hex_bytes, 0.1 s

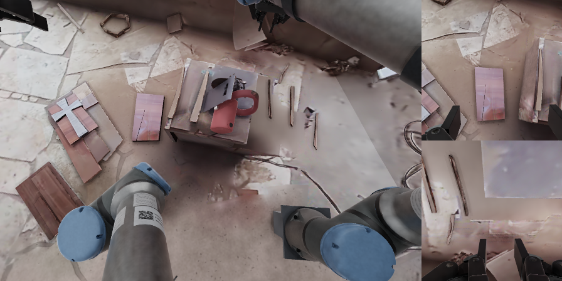R 163 421 502, 5 99 13, -97 1 25, 30. L -350 231 292, 4 87 48, 100 -3 -4, 87. Camera 841, -3 96 29, 100 3 0

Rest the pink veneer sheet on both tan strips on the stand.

7F97CF7F1800800800A91800800800800800800018
